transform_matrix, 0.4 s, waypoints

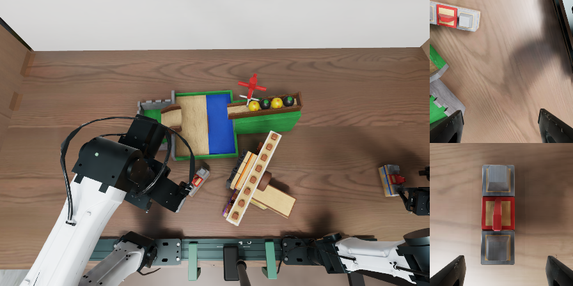R 168 -530 86, 51 -1 -86, 1 -100 2, 58. L 160 199 219, 1 2 -100, -90 45 0, 57. Camera 60 37 806, 34 2 -94, 0 -100 -2
right matrix: 0.862 0.012 0.507 0.168 0.020 -1.000 -0.012 -0.530 0.507 0.020 -0.862 0.086; gripper: 0.058
left matrix: -0.445 -0.895 0.010 0.160 -0.895 0.446 0.024 0.199 -0.026 0.002 -1.000 0.219; gripper: 0.057

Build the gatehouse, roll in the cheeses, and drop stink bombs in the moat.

right matrix: 0.867 0.006 0.499 0.167 0.004 -1.000 0.005 -0.524 0.499 -0.002 -0.867 0.079; gripper: 0.057
left matrix: -0.453 -0.891 -0.010 0.160 -0.891 0.453 0.003 0.193 0.002 0.010 -1.000 0.215
